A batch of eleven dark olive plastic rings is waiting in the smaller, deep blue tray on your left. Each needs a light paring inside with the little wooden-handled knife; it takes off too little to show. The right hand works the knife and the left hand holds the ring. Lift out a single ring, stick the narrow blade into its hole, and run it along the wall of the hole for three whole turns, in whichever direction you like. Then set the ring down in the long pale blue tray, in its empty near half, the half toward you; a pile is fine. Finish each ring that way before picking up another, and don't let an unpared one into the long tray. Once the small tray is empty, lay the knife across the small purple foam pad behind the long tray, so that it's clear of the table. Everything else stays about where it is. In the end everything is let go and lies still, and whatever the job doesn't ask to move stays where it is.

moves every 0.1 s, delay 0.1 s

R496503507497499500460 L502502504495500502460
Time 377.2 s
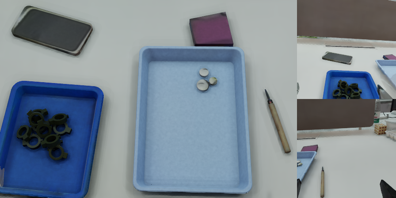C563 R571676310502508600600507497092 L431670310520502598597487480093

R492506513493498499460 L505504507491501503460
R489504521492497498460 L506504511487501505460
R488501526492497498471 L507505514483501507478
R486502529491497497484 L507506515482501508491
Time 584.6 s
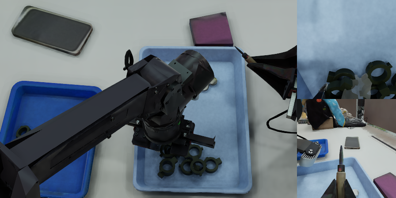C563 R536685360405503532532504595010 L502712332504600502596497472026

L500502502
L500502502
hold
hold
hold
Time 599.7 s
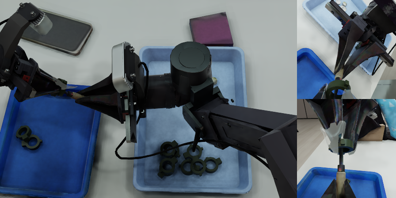C563 R465683342400503496496505600010 L462674345571570509555453431026

R507493497
R506494501
R505496504
R503497506
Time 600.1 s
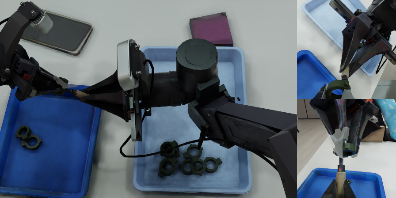C563 R467681342400503495495505600010 L462674345571570509554453430026

R501499508
R498502508 L499502500
R496506508 L499502499
R495508506 L499502498
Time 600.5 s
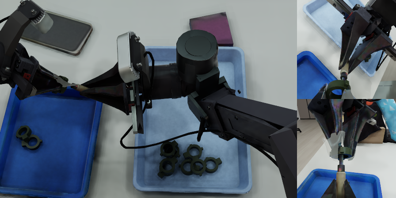C563 R467680344400503493493504600010 L462674346571570510555454430026

R494510505 L500501498
R494511501 L501500498
R494511499
R495509495
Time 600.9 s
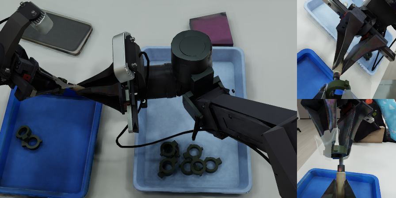C563 R465682345400503493494504600010 L462675345570571509555454430026

R496510492
R499507491
R502503491 L501498500
R504498491 L501498501
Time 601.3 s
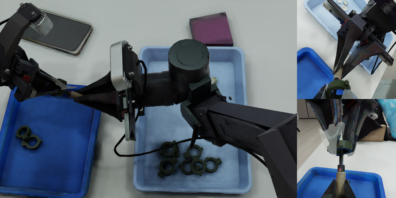C563 R465684343400503495495504600010 L462675345570571509556454431026

R505496491 L501498501
R505494494
R506493497
R506494501
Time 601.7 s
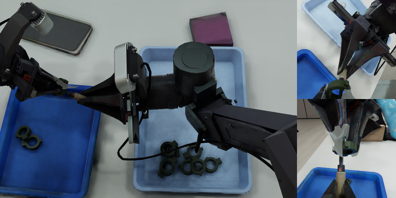C563 R466682342400503496496504600010 L462674345571570509554453431026

R506495504
R503497506
R500498507
R498501508 L498501500
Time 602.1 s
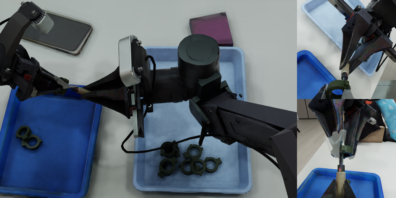C563 R468680343400503494495505600010 L463674345571569509554453430026

R496506508 L498502500
R495508507 L499501499
R494510505
R494511502
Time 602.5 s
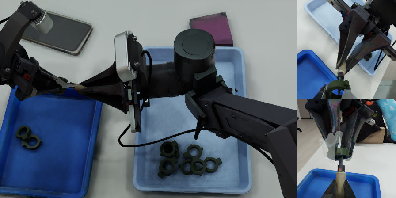C563 R466681345400502493493504600010 L462675345570571509555454430026

R494511499
R495509496
R496509493 L502499500
R499507491
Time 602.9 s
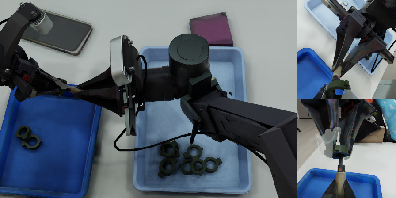C563 R464683344400502494494503600010 L462675345570571509556454431026

R502504491
R504499491
R505496491
R506495494
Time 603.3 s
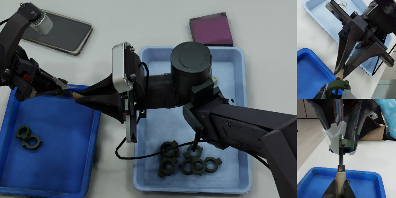C563 R465683342400503496496504600010 L462674345571570509555453431026

R506493497
R506494500
R505495503 L498501500
R503497505 L498502500
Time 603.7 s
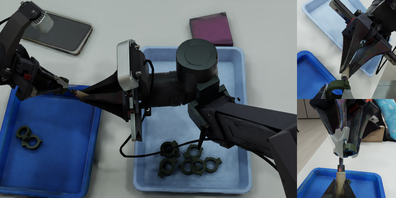C563 R467681342400503495496504600010 L463674345571569509554453430026

R501498506 L499501500
R500500505 L498501500
R500502503 L498502499
R501502502 L499502499
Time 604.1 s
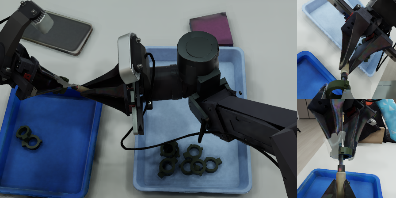C563 R468680344400503494494504600010 L463674345571570509554454430026

R501502502 L499502499
R500502502 L499501499
R500502502
hold
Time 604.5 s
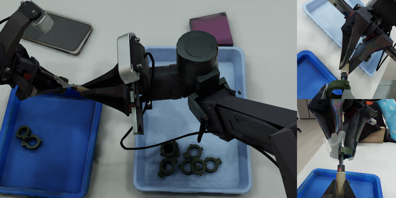C563 R467680344400503493494505600010 L462674345571570509555454430026

hold
hold
R498505499
R496510497
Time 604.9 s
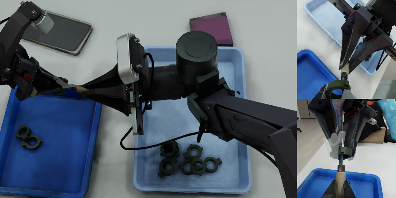C563 R467680344400503493493504600010 L462674345570570509555454430026

R502515498
R509518498
R522516501 L509502500499497501490
R532512502500501500491 L516505498497494503490
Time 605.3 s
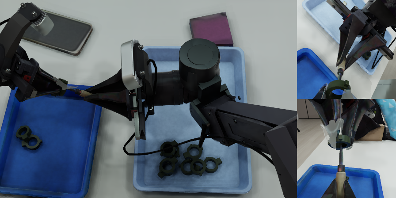C563 R469685344400502495495504600010 L462675345570571509556453431026

R524508501 L514503499498494503490
R524501501500502500491 L516502499498492503490
R527496500500503500491 L520505499497490504490
R534496503500505500491 L522507499497488505490
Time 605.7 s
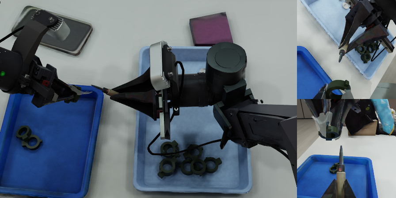C563 R480688346400503499499504600010 L468678343565575510563453438026

R536497506500506500491 L525506498497488505490
R535498504500505500491 L523506500497487505490
R534498503500504500491 L523506500496487505490
R534498503500504500491 L523506499496487505490
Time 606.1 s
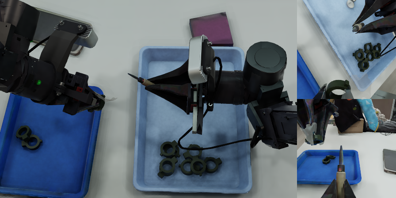C563 R495687351400503509509504599010 L477681341558580514574455451026

R535498503500505500491 L524507499496487505490
R534498503500505500491 L523508499496487505490
R534498503500505500491 L523509500496487506490
R534498503499504500491 L524507500497487506490
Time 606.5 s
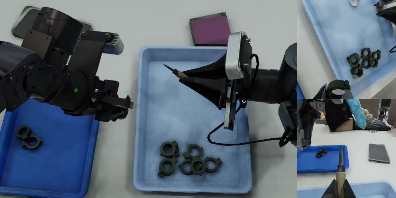C563 R509686354402502518518503598010 L486685339549586516584459464026

R533498503499504500491 L524507500497488505490
R533498503499505500491 L523508499496487505490
R534499503499505500491 L523509498495487505490
R533499503500504500491 L523508497495487506490
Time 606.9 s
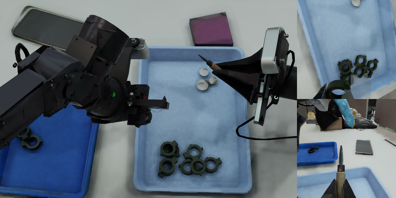C563 R523686357404503526526504596010 L495688338540590518591464478026

R531499503499504500491 L527510496495485507490
R530499503499504500491 L530513495494483508490
R517499500 L519509497496488505490
R504499497 L516513497496487506490
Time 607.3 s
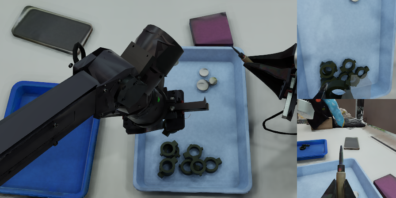C563 R536686360406502534534503594010 L506693336530594516595471495026

R496499496 L520517499495485507490
R496500496 L514516499497488506490
R497500496 L509518496496490505490
R497499497 L506517501497489505490
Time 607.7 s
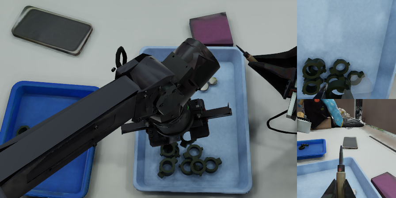C563 R536685360406502534534503594010 L512699334521597513597478510026

R498500497 L504520502497489505490
R499501498 L503515500498492504490
L503511501500495502490
L502509502501497501490
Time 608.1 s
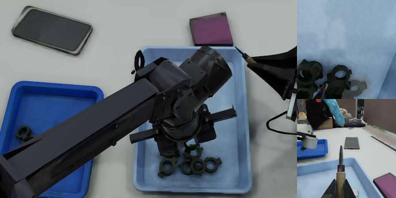C563 R536685359406503533533504594010 L513706334514598510596484521026

L501509503
L501509502
L501509503
L501509503
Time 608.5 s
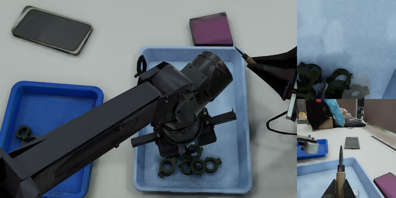C563 R536685359406503533533504594010 L513709334514599510596484523026

L501509503
L501506503
L501503503
L501502503
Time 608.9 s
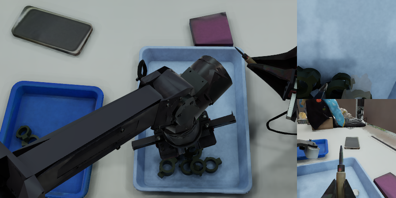C563 R536685359406503533533504594010 L513711334514599510596484523026

L501502503
L500501502
hold
hold
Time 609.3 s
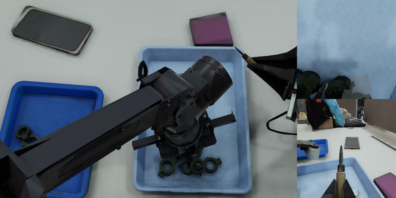C563 R536685359406503533533504594010 L513712335513598511596484523026

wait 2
L500500500500500500514
L500500500500500500514
L500500500500500500511
hold
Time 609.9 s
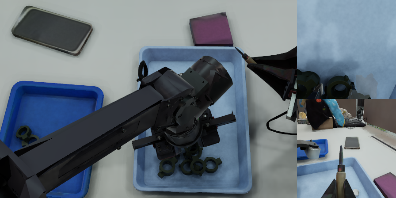C563 R536685359406503533533504594010 L513712335513598511596484523038

hold
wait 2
L499486500
L497472500500499500500
L483472502499494501500
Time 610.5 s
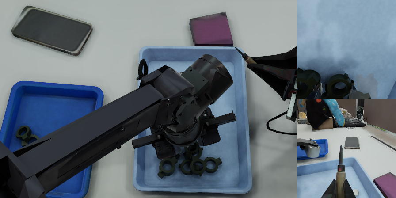C563 R536685359406503533533504594010 L513710335513599511596485523038

L469478503498490502500
L462483504497488502500
L459491506497488502500
L461496505497489502500
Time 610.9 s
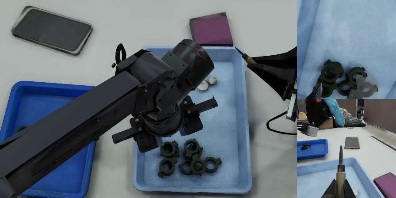C563 R536685359406503533533504594010 L502702336510599510593487535038

L462499505497489502500
L476498503498493501500
L475497504499492500500
L469498504498491501500
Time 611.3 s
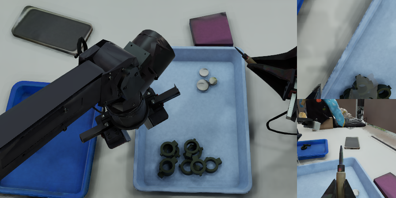C563 R536685359406503533533504594010 L489703337506600508588491547038

L464499505497489501500
L473499504498492500500
L475498502498492500500
L471498502498491500500
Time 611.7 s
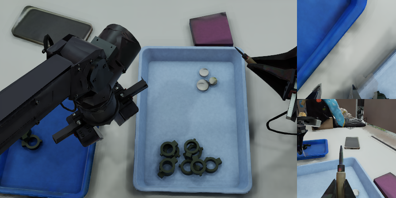C563 R536685359406503533533504594010 L477703339503600506582494557038

L465499504497490500500
L474499504498492500500
L476499501498493500500
L471499501497492501500
